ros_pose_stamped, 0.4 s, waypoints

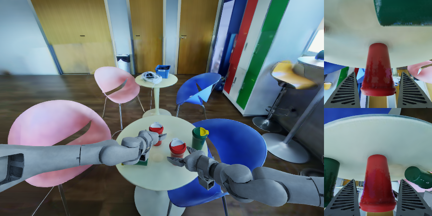R 498 -62 82, 73 44 -53, -51 86 1, 118. L 634 65 97, 82 -22 -53, 26 97 0, 119. Base. Camera 48 25 662, 84 0 -54, 0 -100 0
right_pose: {position: {x: 0.4978, y: -0.0621, z: 0.0821}, orientation: {x: -0.229, y: 0.844, z: 0.133, w: 0.467}}
right_gripper: {position: 0.1184}
left_pose: {position: {x: 0.6338, y: 0.0652, z: 0.0965}, orientation: {x: 0.114, y: 0.867, z: -0.066, w: 0.481}}
left_gripper: {position: 0.1188}
base: {forward: 0.0000, left: 0.0000, turn_left: 0.000}

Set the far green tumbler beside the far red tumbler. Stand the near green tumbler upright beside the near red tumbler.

right_pose: {position: {x: 0.4445, y: -0.0939, z: 0.1264}, orientation: {x: -0.177, y: 0.858, z: 0.155, w: 0.457}}
right_gripper: {position: 0.1200}
left_pose: {position: {x: 0.5712, y: 0.0842, z: 0.1397}, orientation: {x: 0.089, y: 0.879, z: -0.080, w: 0.462}}
left_gripper: {position: 0.1200}
base: {forward: -0.0001, left: 0.0000, turn_left: 0.000}
